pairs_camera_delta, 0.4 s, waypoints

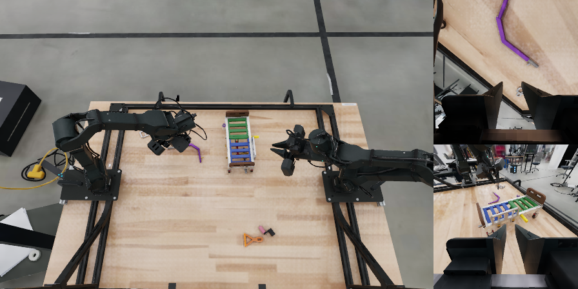R 213 12 984, -81 -11 57, 39 -83 40, 14. L -177 -44 1063, -2 -1 100, -70 72 -1, 33. Camera 1017, 0 -44 -90

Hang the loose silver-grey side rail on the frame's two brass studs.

R: position x=-1 y=-2 z=-2 rotation rx=-0.2 ry=+0.1 rz=+0.3 grip=-1 | L: position x=-104 y=-10 z=+43 rotation rx=+4.0 ry=-15.8 rz=+25.2 grip=+1
